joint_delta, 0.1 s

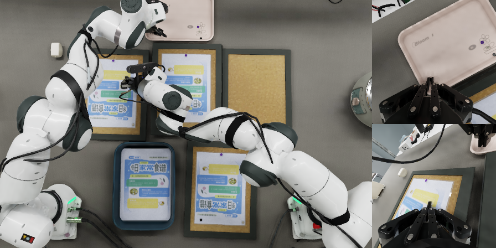R joints 50 78 6 -52 -21 175 59, 517 248 28, 39 59 -71, 31 -81 -50, 0. L joints -25 66 -3 -55 4 131 -1, 734 144 23, 15 -8 -99, -47 -88 0, 9. Camera 209 -1 1267, 9 0 -100, 0 -100 0

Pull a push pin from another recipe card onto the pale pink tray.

R500513500512501497497499 L494509498529498480497491
